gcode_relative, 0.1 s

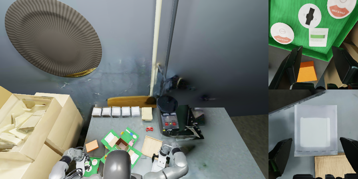R 132 -238 59, -44 22 -87, 42 91 2, 81. L 172 290 51, -1 1 -100, -20 98 1, 48. Camera -50 -46 1071, 66 -4 -75, -4 -100 1

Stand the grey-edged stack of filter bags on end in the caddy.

T1 G91 G1 X-0.9 Y1.1 Z-4.8 A0.0 B0.0 C0.0 S81.8
T2 G91 G1 X0.0 Y0.0 Z0.0 A0.0 B0.0 C0.0 S48.4
